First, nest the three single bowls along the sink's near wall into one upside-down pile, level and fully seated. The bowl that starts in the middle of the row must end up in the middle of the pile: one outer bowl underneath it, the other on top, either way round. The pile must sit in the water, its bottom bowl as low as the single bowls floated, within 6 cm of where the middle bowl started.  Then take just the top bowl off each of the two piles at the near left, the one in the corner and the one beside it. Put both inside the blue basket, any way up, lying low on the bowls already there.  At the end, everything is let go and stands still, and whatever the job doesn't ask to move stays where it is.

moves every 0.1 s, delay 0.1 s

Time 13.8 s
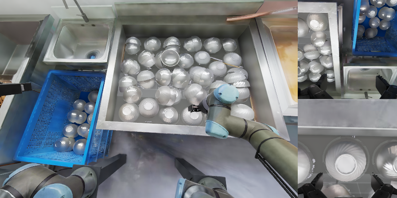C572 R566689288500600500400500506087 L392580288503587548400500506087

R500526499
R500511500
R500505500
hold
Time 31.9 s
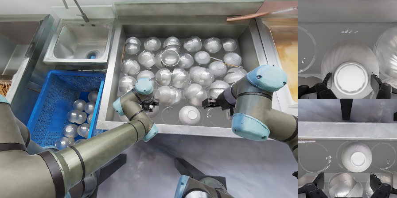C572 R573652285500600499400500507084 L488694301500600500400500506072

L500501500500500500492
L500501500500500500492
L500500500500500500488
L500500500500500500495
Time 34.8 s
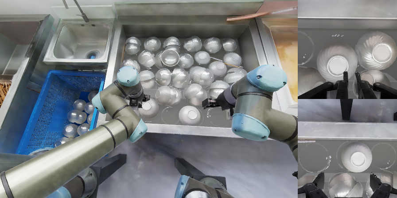C572 R573652285500600499400500507084 L477673301503600500400503506028

L513523499500501494540
L513523498500501494540
L512521499500500495533
L510518499500500496520
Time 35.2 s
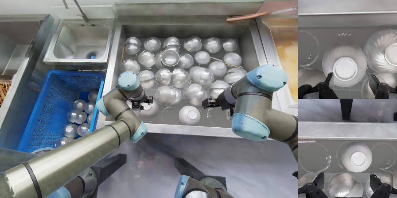C572 R573652285500600499400500507084 L482680301510599501401510507080

L506511499500500497507
L502506498
hold
hold
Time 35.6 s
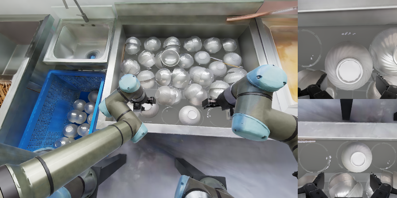C572 R573652285500600499400500507084 L483683301513599501401513507087

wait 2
L501504500500500500492
L502508500500500500492
L503518500500500500493
L504524500
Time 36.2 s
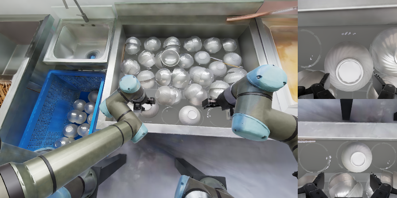C572 R573652285500600499400500507084 L484685301513599501401513507079

L504524499500499500495
L503518499500499500495
L501512500500500500495
L501509500
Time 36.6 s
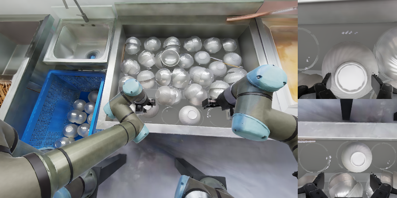C572 R573652285500600499400500507084 L485693301513599501401513506074

L500505500
L501502500
L500501500500500500495
L500501500500500500495
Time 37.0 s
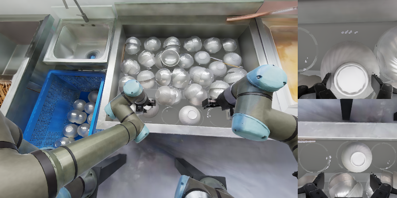C572 R573652285500600499400500507084 L485694301513599501401513507074

L500501500500500500491
L500501500499500501495
L500501500499500501491
L500500500500500500494
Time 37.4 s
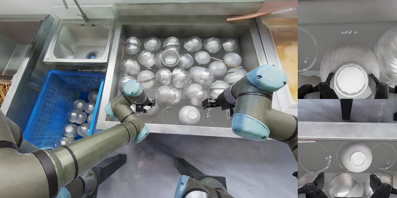C572 R573652285500600499400500507084 L485694301512599500401512507065

L500499500500500500489
L500499500500500500491
L499498500500500500477
L499496500500500500477
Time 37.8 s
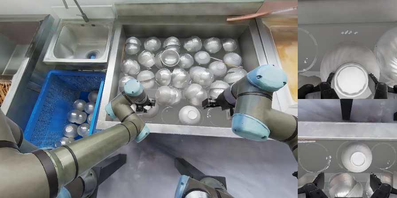C572 R573652285500600499400500507084 L485694301512599501401512507063

L499491500500500500460
L499486501500500500460
L500471502501500503460
L500459502500500507490
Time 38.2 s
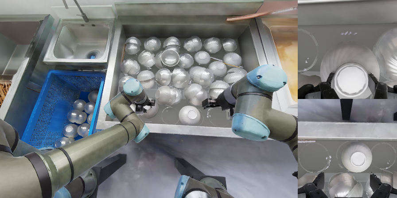C572 R573652285500600499400500507084 L484690300511599500401511507063

L495449502500500510490
L488451501500499510490
L474461501500500506490
L466471501
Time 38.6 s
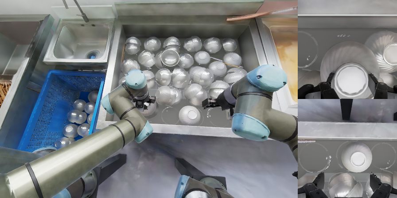C572 R573652285500600499400500507084 L481673301499600500400499506063

L468484501
L478490501
L490496501
L495497501
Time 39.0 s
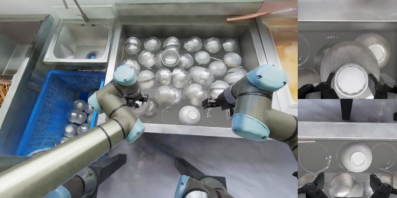C572 R573652285500600499400500507084 L471669301500600499400500507063

hold
hold
L493497501
L487495501
L468491503
